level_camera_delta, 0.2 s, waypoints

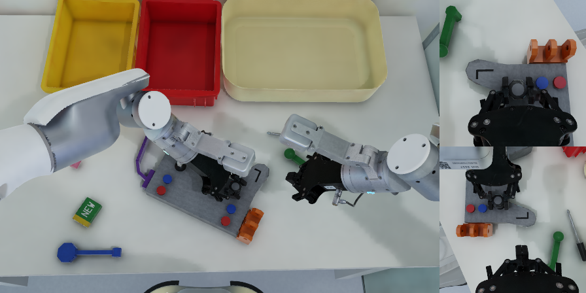R 158 733 230, -50 84 21, 38 0 92, 0. L 58 800 231, 63 72 -29, -42 0 -91, 23. Camera 857, 3 93 37, 100 -3 0

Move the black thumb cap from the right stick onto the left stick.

R500500501500500500500 L498504500500500500516
